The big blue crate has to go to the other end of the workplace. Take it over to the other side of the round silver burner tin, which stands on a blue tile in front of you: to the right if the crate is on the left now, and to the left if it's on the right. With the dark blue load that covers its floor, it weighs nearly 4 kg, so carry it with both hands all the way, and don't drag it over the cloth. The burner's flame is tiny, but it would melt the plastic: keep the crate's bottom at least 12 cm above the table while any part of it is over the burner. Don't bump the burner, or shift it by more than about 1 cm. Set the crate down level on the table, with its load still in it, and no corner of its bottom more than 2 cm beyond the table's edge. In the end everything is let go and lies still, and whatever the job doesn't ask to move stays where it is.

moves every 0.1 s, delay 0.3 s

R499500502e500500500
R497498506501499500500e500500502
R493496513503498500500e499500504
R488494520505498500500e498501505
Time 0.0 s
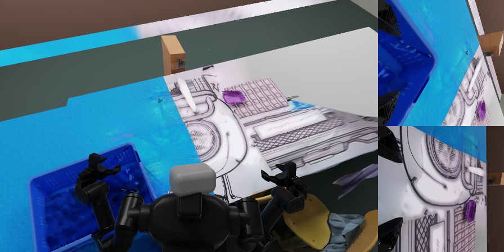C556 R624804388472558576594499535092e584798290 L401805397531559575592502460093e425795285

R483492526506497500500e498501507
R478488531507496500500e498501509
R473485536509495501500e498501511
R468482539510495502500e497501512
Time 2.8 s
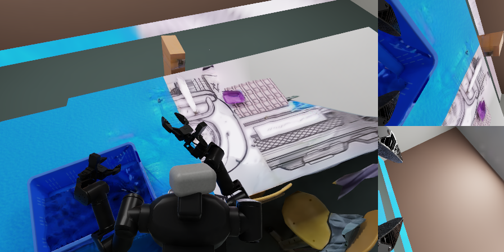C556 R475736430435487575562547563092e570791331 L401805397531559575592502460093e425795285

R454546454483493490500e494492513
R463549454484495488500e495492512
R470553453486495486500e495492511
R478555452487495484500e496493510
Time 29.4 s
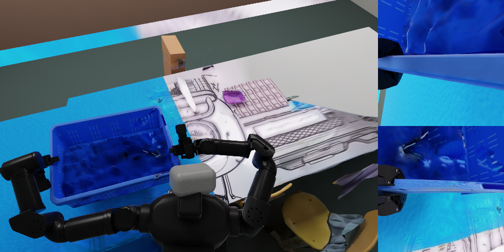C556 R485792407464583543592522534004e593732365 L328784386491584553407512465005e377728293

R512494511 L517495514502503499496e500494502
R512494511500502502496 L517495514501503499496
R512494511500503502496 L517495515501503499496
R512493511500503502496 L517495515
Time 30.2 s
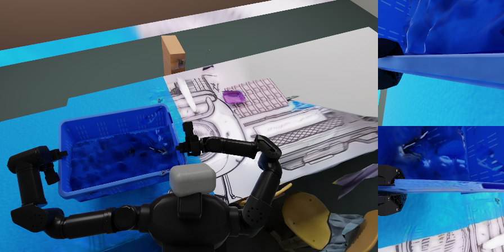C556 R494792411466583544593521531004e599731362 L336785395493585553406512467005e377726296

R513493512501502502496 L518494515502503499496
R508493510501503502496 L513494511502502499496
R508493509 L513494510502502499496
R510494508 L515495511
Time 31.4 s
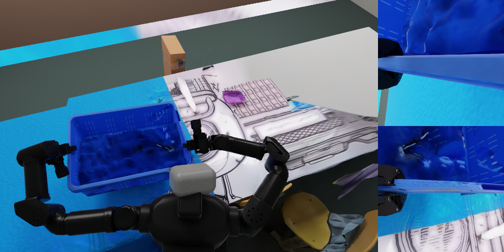C556 R505792415467583545593522529004e606730358 L346785404494585553405512470006e377726301

R514494510500502502496 L519494513502502499496
R514493510501502502496e508502494 L518495513502503498496
R513493510501502502496 L518495513501503498496
R514494510500503502496 L519495512
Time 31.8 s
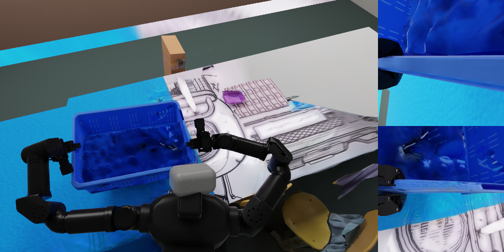C556 R509792417468583545594521528004e609730357 L351785408494584553405512471006e377726303

R513495509499502502496 L518496511
R513495508500502502496 L518496511
R513494508500502502496 L518495512502502499496
R513494508500502502496 L518494512502503499496
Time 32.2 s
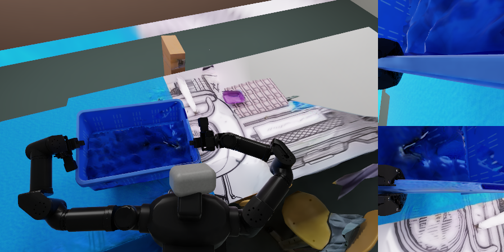C556 R514792419468583546594521527004e612730355 L355784412495585553405512472005e377725305

R514494508500502502496 L519495511502502499496
R515493509500502502496 L520495511
R515493509500502502496 L520495511501502498496
R514493509500503502496 L519494511501503498496
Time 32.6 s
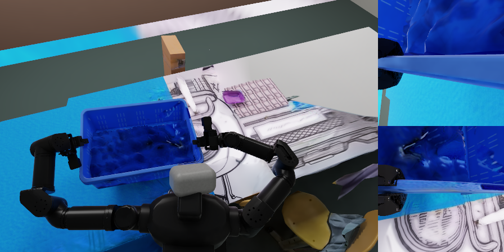C556 R519792421469583546594521526004e614730353 L360785415496584553404512473006e377725307

R514493509500503502496 L519494511501502498496
R514492509500502502496 L519495510
R514492509 L519495511502502499496
R509492507500502502496 L514494508502502499496
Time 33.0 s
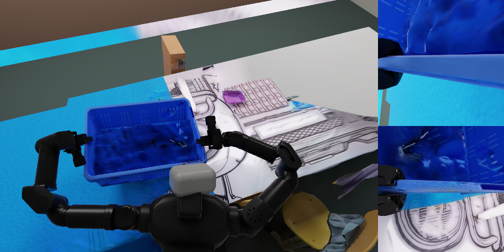C556 R524792422470583547595521524004e617730351 L365784418496584553404512475005e378724309

R509493507500502503496 L514494507
R511493507500502503496 L516495508
R515493508500502502496 L520494510501503498496
R514493508 L519494510501503498496
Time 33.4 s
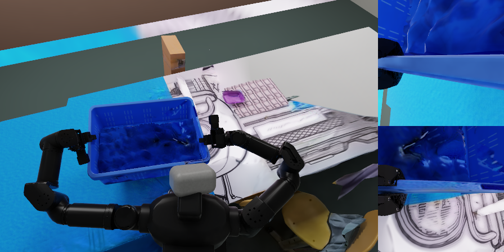C556 R528792424470583547595521524004e618729349 L369784421497584554404512475006e378724311

R510492507 L514494507
R508492506500502502496 L513494506
R509492506500502503496 L514494506
R510493506500502503496 L515495507
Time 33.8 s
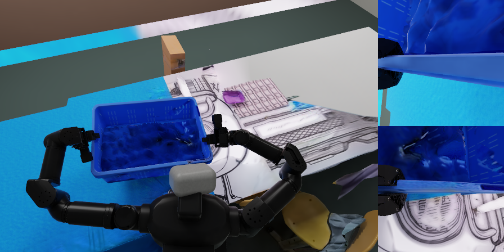C556 R533792425470583547595521523004e620729347 L374784424498585553403512477005e379724314

R510493507501502502496 L515494507
R508492506500502502496 L513494506502502499496
R508493505500502502496 L513494506
R507493505500502503496 L512494505
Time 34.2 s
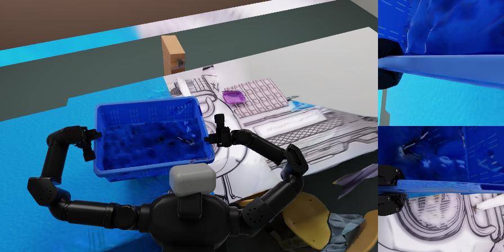C556 R536792426471583547595521522004e621728346 L377784426498585553404512477005e379724315

R505493505500502503496 L510494505
R505493504 L510495504
R505493504 L510495504
R506493504 L510494504
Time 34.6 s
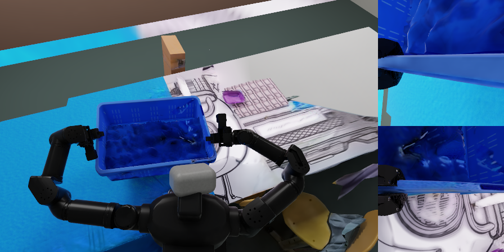C556 R538792427471583548595521522004e622728345 L379784427498584554403512477005e379724316

R505492505 L510493504
R505492505 L510494504
R505492505 L510494505
R505492505 L510494505
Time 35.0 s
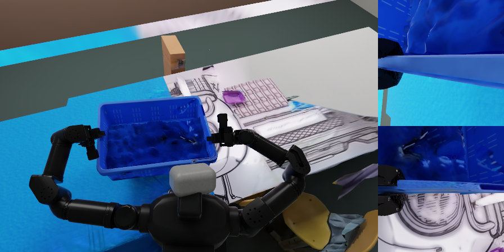C556 R540792427471583548595521521004e623728345 L380785428498584554403512478005e379724317

R505492505 L510493504
R505492504 L510493504
R505492504 L510494505501502499496
R505492504 L510494505
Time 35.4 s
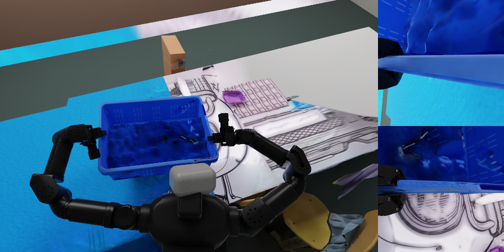C556 R541792428471583548595521521004e623728344 L382785429498584554403512478005e379724317

R504492505500502502496 L509494504
R502492504500502503496 L507494503
R502492504500502503496 L507494502
R501492504500502503496 L506494502
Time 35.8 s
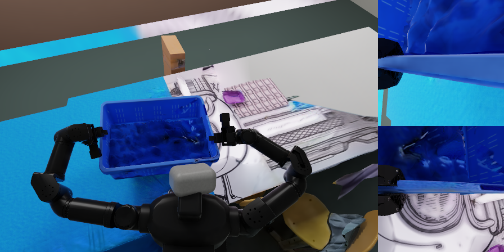C556 R543792428471583548596521521004e624728344 L384784430498584554403512478005e380723318

R501492504 L505494502
R501492504 L506494502
R501492504 L506494502
R501492504 L505494502
R501492504 L505494502
R501492504 L506494502
R501492504 L506494502
R501492504 L505494502
R501492504 L505494502
R501492504 L506494502
R502492504 L507494502
R504492504500502503496 L509494503
R506492505500502503496 L511494504
R508492505 L512494505
R510492505 L515494506502502498496
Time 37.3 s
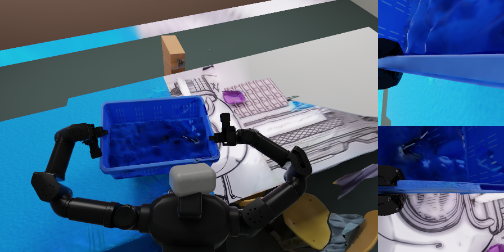C556 R543792428472583548596521521004e624728343 L384784430498585553403512478005e380723319

R512492506 L517494507502502498496
R514492507500502502496 L519494508
R515492506500502502496 L520493508
R512491506500502503496 L517493507
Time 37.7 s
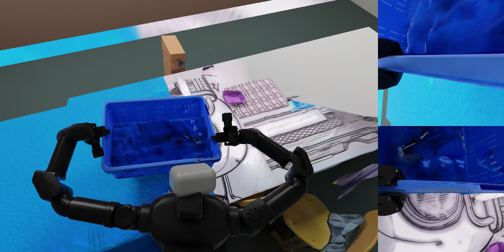C556 R546792428472583548596521520004e625728342 L387785431499584554403512479005e380723320

R512491505500502503496 L517494507
R513491505500502503496 L518494507501502499496
R515491506501502503496 L520493507
R511491506501502503496 L516493506
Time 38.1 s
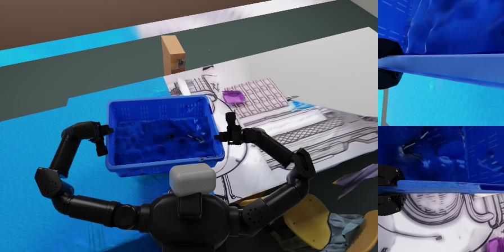C556 R551792430472583548596521520004e626727341 L392784433499584554403512479005e381723322

R511491505500502503496 L516494505
R512492505500502503496 L517494505
R515491505500503503496 L520494507
R515491505500503503496 L519493507502502498496
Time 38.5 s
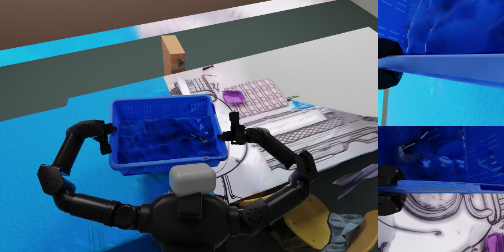C556 R556792431473583548596520519004e628727339 L397784435499584554403512480005e382723324

R514491505500502503497 L519493506501502498496
R514491505500502503497 L519493506
R515491505501502503497 L520493506502502499496
R515490505501502503497 L520493506
